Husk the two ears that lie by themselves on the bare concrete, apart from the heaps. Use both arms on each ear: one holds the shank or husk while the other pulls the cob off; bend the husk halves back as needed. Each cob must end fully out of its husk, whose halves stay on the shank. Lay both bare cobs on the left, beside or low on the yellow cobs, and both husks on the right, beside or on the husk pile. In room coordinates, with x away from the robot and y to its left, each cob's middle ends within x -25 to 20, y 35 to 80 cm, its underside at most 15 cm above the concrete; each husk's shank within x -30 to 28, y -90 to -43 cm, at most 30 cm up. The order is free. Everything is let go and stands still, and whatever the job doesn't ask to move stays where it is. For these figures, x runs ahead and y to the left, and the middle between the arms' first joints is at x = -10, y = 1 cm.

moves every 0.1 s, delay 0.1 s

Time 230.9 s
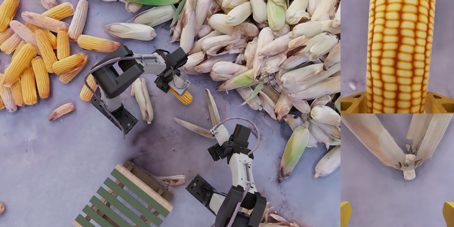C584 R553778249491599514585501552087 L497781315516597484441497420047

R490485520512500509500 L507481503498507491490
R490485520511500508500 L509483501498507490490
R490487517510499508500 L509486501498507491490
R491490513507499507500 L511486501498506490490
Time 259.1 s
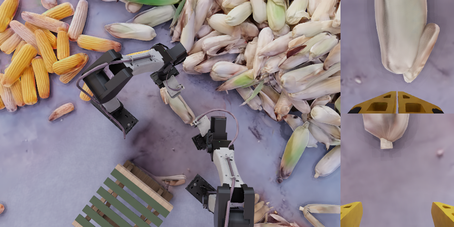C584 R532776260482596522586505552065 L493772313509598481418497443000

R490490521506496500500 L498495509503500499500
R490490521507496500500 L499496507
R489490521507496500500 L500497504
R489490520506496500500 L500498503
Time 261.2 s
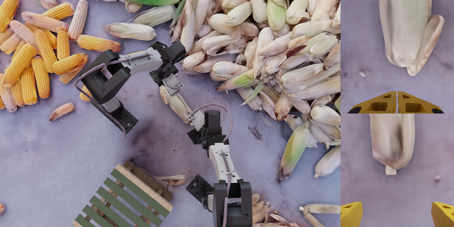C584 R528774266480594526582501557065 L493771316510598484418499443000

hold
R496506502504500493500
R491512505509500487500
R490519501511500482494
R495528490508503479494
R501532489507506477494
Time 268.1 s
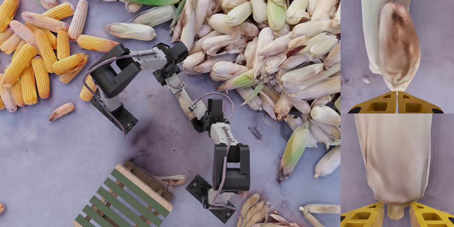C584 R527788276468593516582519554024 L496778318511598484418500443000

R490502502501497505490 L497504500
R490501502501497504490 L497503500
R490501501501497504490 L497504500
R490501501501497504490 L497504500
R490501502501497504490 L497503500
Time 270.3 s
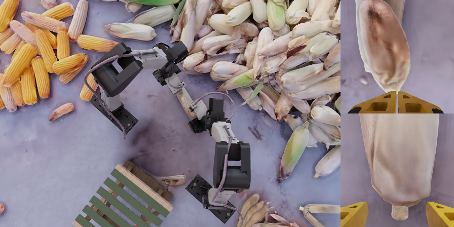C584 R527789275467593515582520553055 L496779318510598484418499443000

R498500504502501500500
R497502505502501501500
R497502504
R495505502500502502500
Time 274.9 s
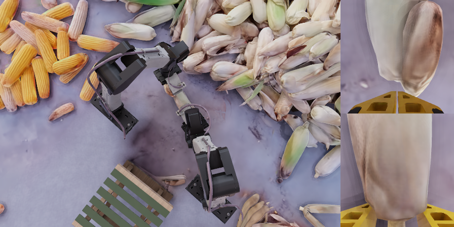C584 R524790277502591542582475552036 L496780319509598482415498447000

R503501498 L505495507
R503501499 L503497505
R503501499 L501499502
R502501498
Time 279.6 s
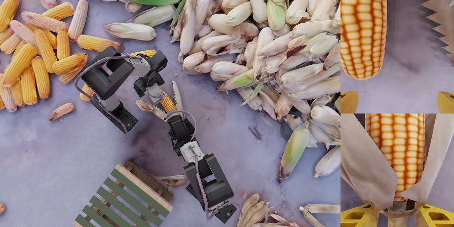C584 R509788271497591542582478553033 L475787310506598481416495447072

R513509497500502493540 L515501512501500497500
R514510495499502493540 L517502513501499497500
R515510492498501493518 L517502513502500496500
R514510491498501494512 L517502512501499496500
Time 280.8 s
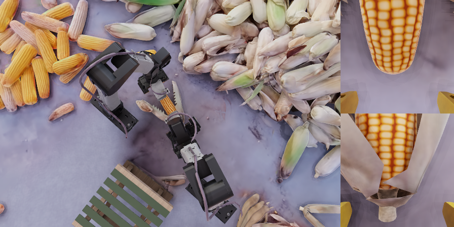C584 R512789270501590543582475551087 L480788315508598484416499447072

R506505498499499497500 L503500500
R504505497 L502500499
R502505497 L502500499
R501503498
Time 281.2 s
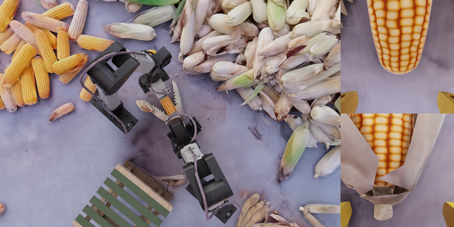C584 R513789269503590543581473552087 L481788315509598484416499446072

hold
hold
hold
R498500500496501503507 L501500499494499496500
R497500500492502505507 L502500497488499492500
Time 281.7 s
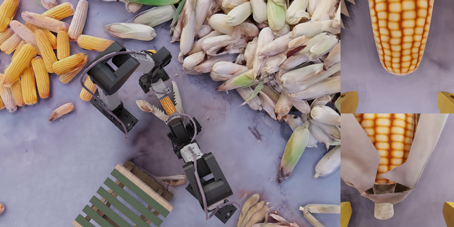C584 R513790269503591542581473552090 L481788314510598482416499446072

R493498501489502508500 L502500496483499489500
R485494508491501511500 L501500494481501487500
R482492510491502513500 L502499492480502485495
R482493508490502513500 L504498492481502484495
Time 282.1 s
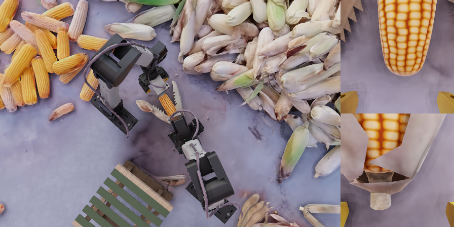C584 R514790267501596529583483554093 L481789314520591465418497443070

R483494507490502513500 L505497493481502483500
R483494507490502514500 L508497492484498485500
R484494507494502511500 L506496494489498489500
R486494507497501509500 L504495495494499493500
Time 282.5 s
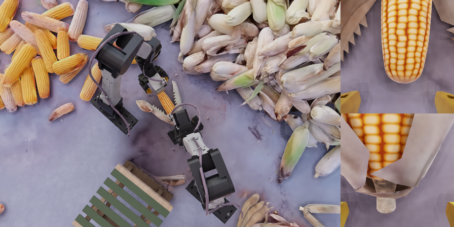C584 R513790267494598518585495553093 L483790312532581451419497442068

R488494506499501507500 L501496497497500496500
R490495505500501505500 L499497498498500497500
R491495506500501505500 L498498498
R491495506500501504500 L497498498
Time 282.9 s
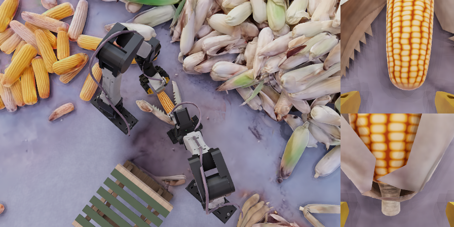C584 R511790267492598517585498553093 L484789312535579450419499442068

R492496506500501504500 L497499498
R495497504 L498500499
R498499500 L498500498
L498500498
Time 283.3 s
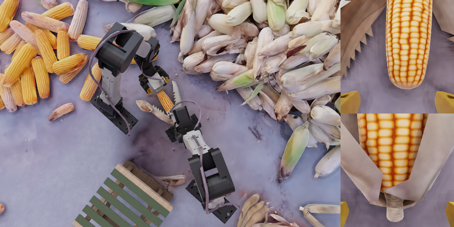C584 R510789268488598517585501552093 L484789312536579449419499442068

L498500498
L498500498
L499500498
L499500498
L499500499
L499500499
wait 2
R499500503 L498501495
R497500506 L496502491
R495500509 L501502488499500499493
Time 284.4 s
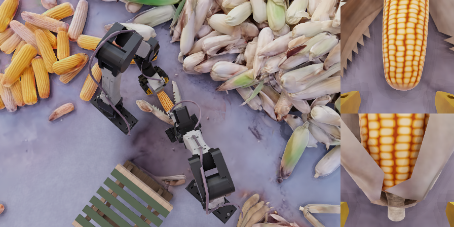C584 R509789269488598517585501552093 L482789310535578448419497442068

R495501509 L507501488498500497493
R494501508 L512500487497501496493
R495501507 L513500484495501496500
R496501505 L511500487495501497500
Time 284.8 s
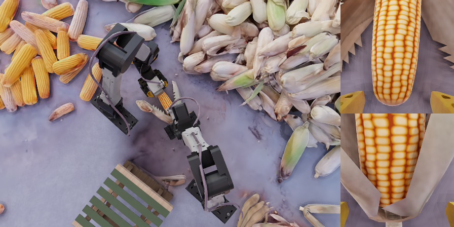C584 R508789272488598517585501552093 L484789306537576446418499442058

R496501505 L509500488495500497500
R496501504 L509500489496500497500
R496501504 L509500489496501497500
R496501503 L508500490497501498500
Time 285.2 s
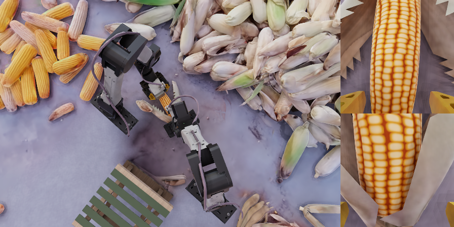C584 R508789274488598517586501552093 L486789303539572443418499443058

R495501503 L508500491497501497500
R495502504 L508500490496501497500
R494502505 L508500489495501497500
R495501503 L507500492497501498500
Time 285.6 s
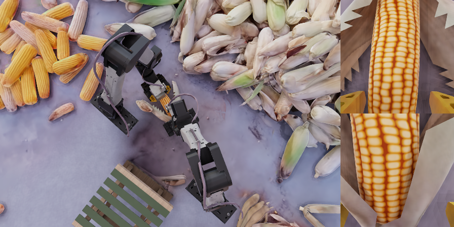C584 R507789275488598517586501551093 L487789301541569440418498443058

R496501500 L506499496
R496501499 L504500497
R496501499 L504500498
R496501499 L503500498
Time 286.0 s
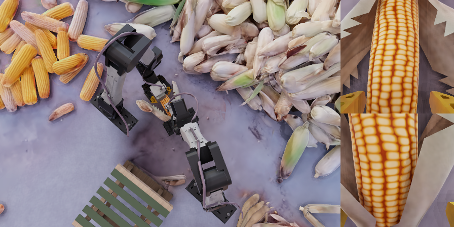C584 R507789276488598517586501551093 L488789300541568439418499443058

R496501499 L503500498500501500493
R497501499 L503500499500500500493
L502500500
hold
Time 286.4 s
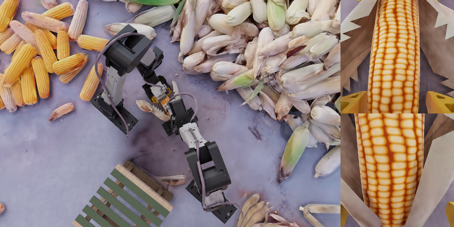C584 R506789275488598517586502552093 L489789300541568439418499443051

hold
hold
R500500501501500499491 L500500500500501500481
R500500501501500499491 L500500500500501500481
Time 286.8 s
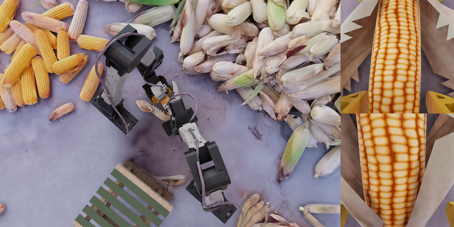C584 R506789275488598517585502552090 L489789300541567439418499443041

R501500501500500499495 L500500500500500500491
L500500500500500500492
L500500500500501500492
hold
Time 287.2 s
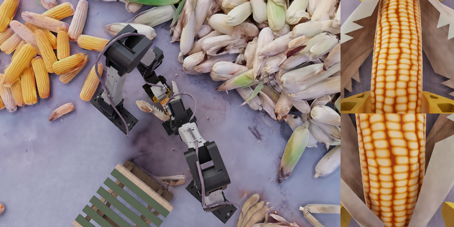C584 R505789275489598517585501552085 L489789300541567439418499443041

R501500499500500500460
R501500499500500500460
R502500501501501499460
R502500501501501499460
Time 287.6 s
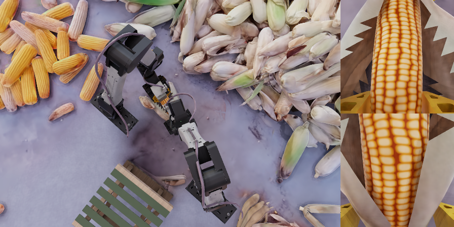C584 R505789275488598517585501552067 L489789300541568439418499443041

R502500501501501499460
hold
hold
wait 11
R506508491497500498490 L498503505503500501460
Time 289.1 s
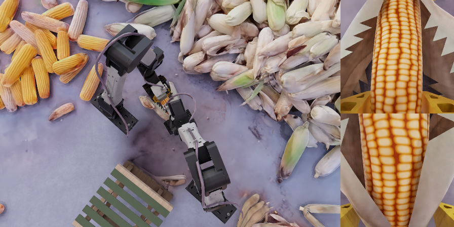C584 R505789275489598517585501552067 L489789300541567439417499444041

R509516482493500496490 L496505511505500503490
R514522473490500494490 L493508519509500505490
R518529465487501492490 L491511527513500507490
R521532459485501491490 L489513532515500508490
R523535454483501490490 L488514539518500509490
R522534456483501491490 L486516542519500511490
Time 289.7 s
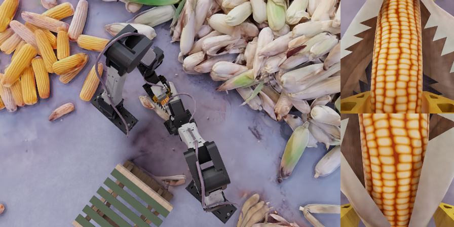C584 R505789275489598517585501552067 L489789300541568439417499444041

R522534457484501491490 L484517546520500513490
R521533458484501491490 L483517548520500516490
R522534457484501491490 L482518549519499518490
R522533458484500491490 L481519547518499520490
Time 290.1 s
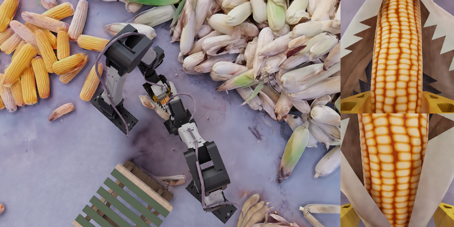C584 R505789276488598518586501550067 L489789301538569438416498446041

R522533456484499490490 L480519544516498521490
R518528463486498492490 L474517548521498521490
R515522471489498493490 L468515552527498522490
R510515478492498496460 L466511550531500519490
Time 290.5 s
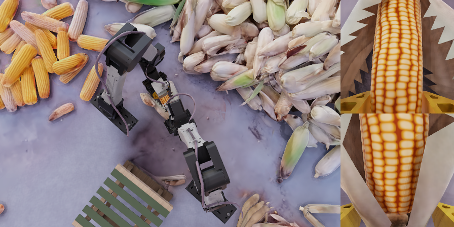C584 R505789276489598519586500550064 L486790305533574441417493445041

R507511484494498497460 L464507550533501518490
R503505490497498499460 L462505551534501517490
R500500497499498501460 L460504551533501517490
R500489496499497501460 L463495548527497516490
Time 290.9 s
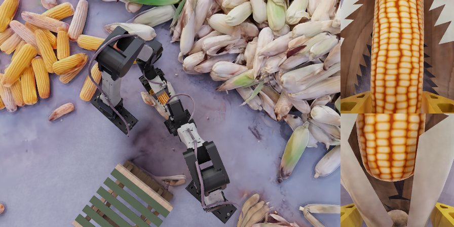C584 R505789276490598519586498551056 L482788312528586456416499445041

R500478495498495502460 L466485543520494515490
R502468491499495502460 L471477540516491513490
R506461486499496502460 L473473542515490512490
R514465476500497501460 L475476548516489511490
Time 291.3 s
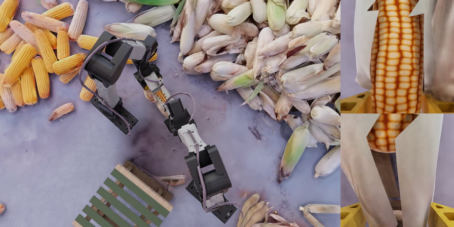C584 R504782277487597522585499553054 L477781314526588460419497441041

R521471466499497501490 L476480552517488511490
R526482458496498500490 L475487554519491511490
R526492457494499500490 L476491557521493512490
R526501454491499499490 L473496562523495513490
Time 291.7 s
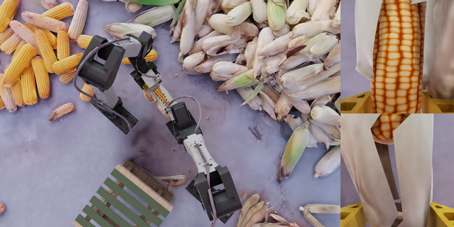C584 R506771274483594531583497555053 L477774313531584455423494437041

R524506457489500498490 L472499564525495515490
R524511456488500496490 L469501565526494517490
R525515453487500496490 L468503567526493518490
R525517454486500495490 L468503567527494519490
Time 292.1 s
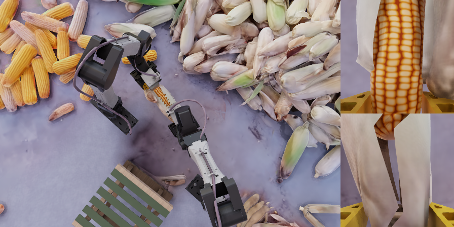C584 R508768273480592535583497555052 L477773312534581453423495436041

R524519456485500495490 L468504568528494519490
R523521457484500494490 L467506569528495520490
R523521457484500494490 L467506569528495520490
R522521457484500494490 L467506568528495520490
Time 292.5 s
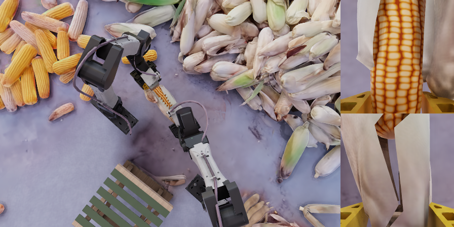C584 R508767273479591536583497555051 L477772312534581452424495436041

R522521457484500494490 L467506568528495520490
R522521456484500494490 L467506568528495520490
R522521456484500494490 L467506568528495520490
R522521457484500494490 L467506566528495520490
R522521457485500494490 L468506566528495520490
R519517461487500495490 L472503558524494517490
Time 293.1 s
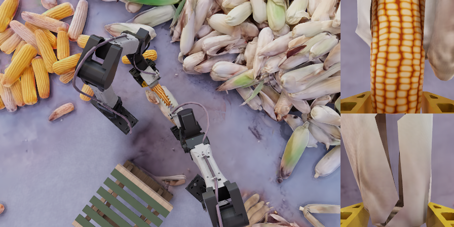C584 R513772266485595527584498554049 L472775322525590465424496436041

R509505477494498499460 L484495537514493509490
R501496490500498503460 L493494518506494503490
R498490497503498505460 L499496507502496499490
R497491496502497505490 L502496504500496497490
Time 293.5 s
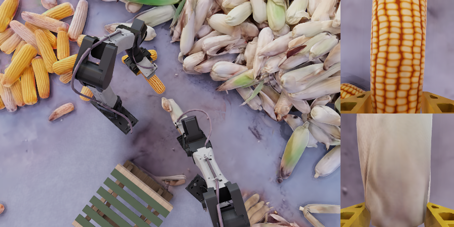C584 R518775258490597520585498553047 L467775331517596477427496431041

R495492498502497505490 L504496503500497496490
R493493500501497505490 L505496502500498496490
R492493501501497505490 L506496501500498496490
R492493501501497505490 L506496501500498496490
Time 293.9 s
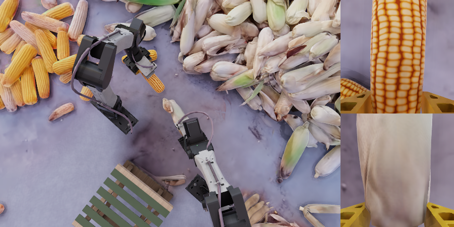C584 R518774257490597521585497553047 L466775331517596478429496430041

R492493501501497505490 L507496500500499496490
R492494501501497505490 L507496500500499496490
R493495501501498505490 L506496500500499496490
R493497500500498504490 L506497500500499496490
R494498500500499504490 L505498500499499497490
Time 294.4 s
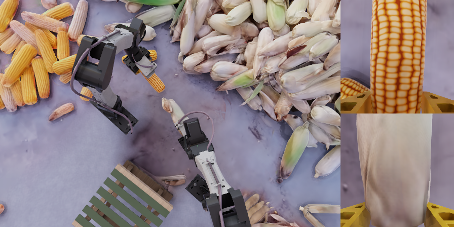C584 R518773257489597522584498554047 L467774332518596478429497430041

R496498500 L503499500
R497499500
hold
hold
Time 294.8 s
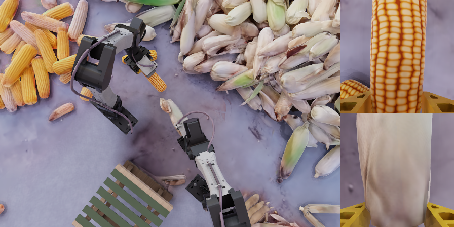C584 R517773257485597521584501555047 L468774332521595478429499429041

hold
hold
R508492492 L488501498500492501490
R516483483 L476501497500484501490
R524479478 L467501495500478501490
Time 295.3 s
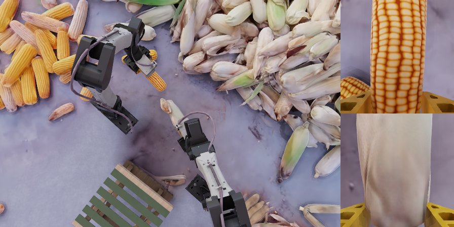C584 R519770254486597521584501554047 L465773333523595480435500424041

R526480479501501500490 L465503490499476502490
R528486480501508499490 L466504489498476502490
R528490481501515499490 L467504488498475502490
R531494482501520499490 L466504489499475502490
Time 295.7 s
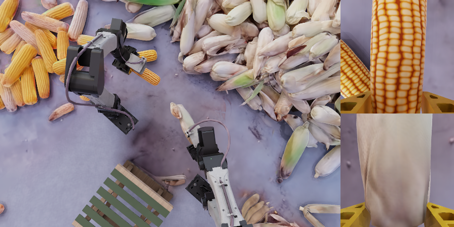C584 R528763248487596524588500547047 L453773333526596488459500409041

R536496483500524498490 L467504489499475502490
R540498483500526498490 L467505489498476502490
R542499484500526497490 L467505488498476501490
R543500483499526497490 L468506488498476501490
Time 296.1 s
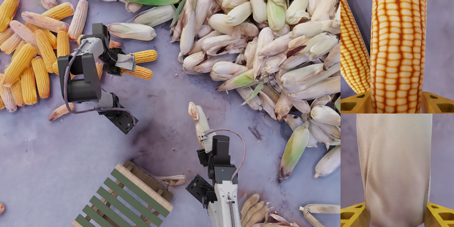C584 R538761243492596529597500526047 L443772332528596495484500401041

R542500482499525497490 L470506488498476502490
R542500482499525498490 L474510489498478502490
R542500482499524498490 L476513489498479502490
R541500481498523498490 L484526488497486501490
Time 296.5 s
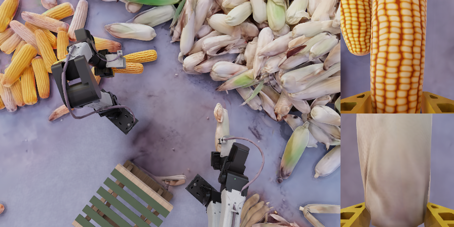C584 R554760238504595532600499491047 L431773331527596505514502401041

R539501480498522498490 L491538487496493500490
R539500480499522498490 L499540484494498499490
R539499481499522498490 L503536481493500499490
R539499483500522498490 L503528485495501500490
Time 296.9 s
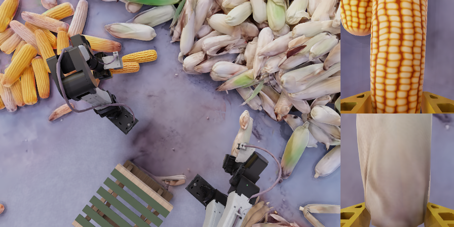C584 R567760231513595529593498463047 L428783332526596508520502402041

R540498485500522498490 L503525485495501500490
R540498485500522499490 L504520485495501500490
R542496485500523498490 L506515484495501500490
R545493486501523497490 L506512483495501500490
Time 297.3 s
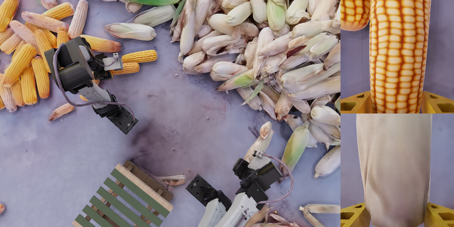C584 R578761225520595525581498441047 L427787332527596508521503402041

R547492486501523497490 L506511483495501500490
R547493483501524498490 L506511483495501500524
R547494482500524498490 L506511483495501500524
R547495481500525497490 L505498483494501500521
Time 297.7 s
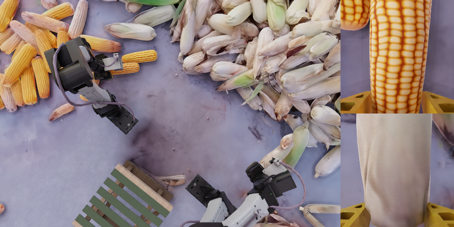C584 R590761220526594521564499423047 L428788331527596508521503402063

R547495481500526497490 L501482486495501500500
R546496478500527498490 L495469495
R547496477500527498490 L489462505503501504500
R547497477500528497490 L485461511505501505500
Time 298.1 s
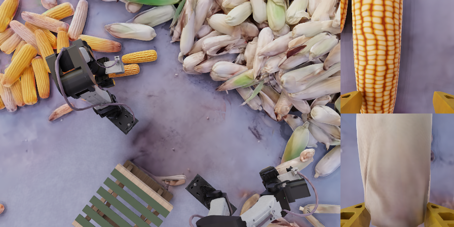C584 R603761214531594515543500410047 L430781325530595501521494403064

R547498477500528497490 L484461511505502505500
R544500476500529498490 L485461509504502505500
R543502476500530498490 L485461508504502505500
R540504478499530498490 L486473508504502505500
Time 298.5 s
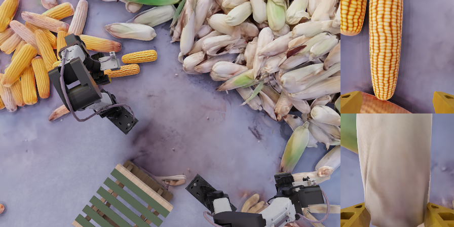C584 R615762208535593508517502402047 L429768326530595501522495403064

R538506479499530498490 L487485508504502505500
R537512479499524498490 L490494504503502504500
R537517478498517498490 L492495503502502504500
R531527481498510498490 L492495503502502504500
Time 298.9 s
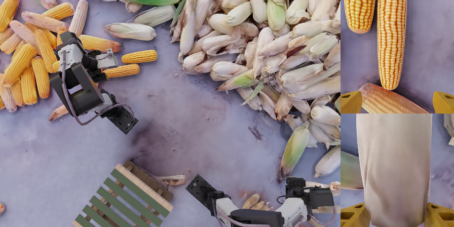C584 R625766203536593501495503400047 L427766327530595503522497402064

R526533484497506499490 L492495503502502504500
R519539488497504500490 L493495503502501504500
R514542490497502501490 L495497502
R510537492497502501490 L498499501
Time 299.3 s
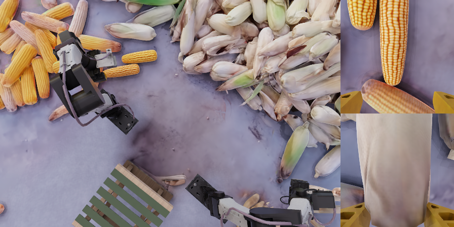C584 R632777200539592499490503401047 L426765328526596505520499402064

R504534493497501502490
R501530494497501502490
R498529495497501502490
R495524495497501503490
